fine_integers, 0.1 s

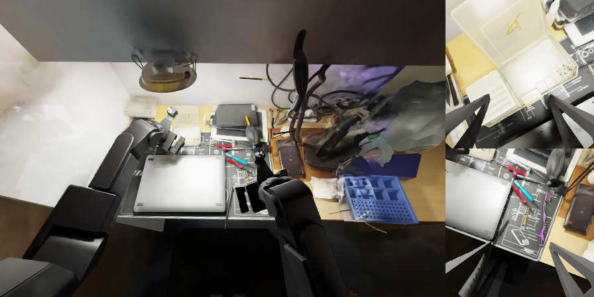R 360 -71 130, 40 15 -90, 33 -94 -1, 99. L 581 224 45, 46 -17 -87, -51 -85 -11, 99. Base. Camera 219 26 594, 50 0 -87, 0 -100 1
36008,-7066,12975,-29429,-5006,-6606,9906,58106,22353,4473,28844,-8393,7931,9947,0,0,0

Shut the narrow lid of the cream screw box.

35985,-7072,12949,-29436,-5000,-6590,9885,57879,21953,4149,28803,-8377,7806,9856,-9,8,3
